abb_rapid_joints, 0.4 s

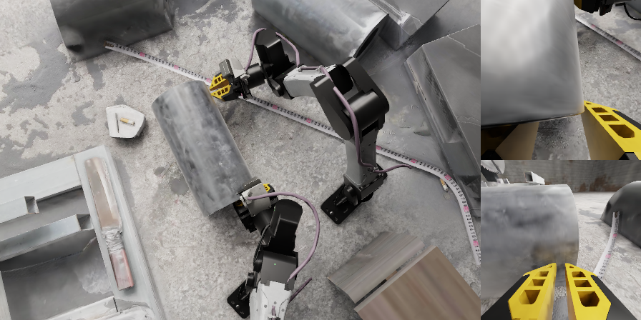R joints -8 122 58 30 -69 -31, 450 -82 72, 43 88 -19, 90 -44 -1, 10. L joints -56 44 18 -25 -28 -31, 188 39 74, 71 -20 -68, -26 -96 0, 49. Camera 182 81 981, 10 -9 -99, -69 -72 0
T_ROB_R: MoveAbsJ [-8.3,122.0,58.0,30.2,-69.1,-31.3], vmax, fine, tool0;
T_ROB_R: g_MoveTo 10.2;
T_ROB_L: MoveAbsJ [-56.4,44.5,18.1,-24.5,-28.1,-30.5], vmax, fine, tool0;
T_ROB_L: g_MoveTo 49.1;

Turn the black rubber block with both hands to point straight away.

T_ROB_R: MoveAbsJ [-5.9,121.8,60.3,29.6,-74.3,-32.2], vmax, fine, tool0;
T_ROB_L: MoveAbsJ [-60.1,46.5,21.8,-23.3,-27.6,-33.3], vmax, fine, tool0;
T_ROB_L: g_MoveTo 38.6;
